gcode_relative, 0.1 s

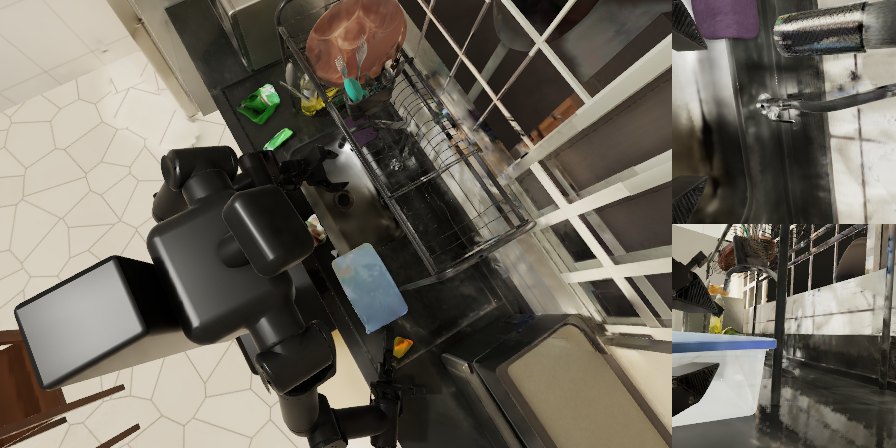R 241 -327 100, 56 83 0, 5 -4 -100, 46. L 379 214 161, 81 -15 -57, -17 -99 1, 103. Camera 118 -183 1310, 12 21 -97, 87 -49 0

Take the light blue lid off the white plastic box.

T1 G91 G1 X2.0 Y4.1 Z-2.0 A-0.1 B0.3 C0.2 S26.2
